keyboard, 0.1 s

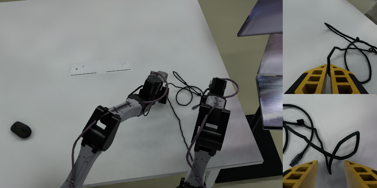R 301 1289 818, 13 88 46, 97 -1 -26, 39. L 102 1280 909, 48 55 68, 87 -22 -44, 3. Camera 1326, 0 82 57, 100 0 0

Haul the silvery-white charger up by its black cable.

L> x3
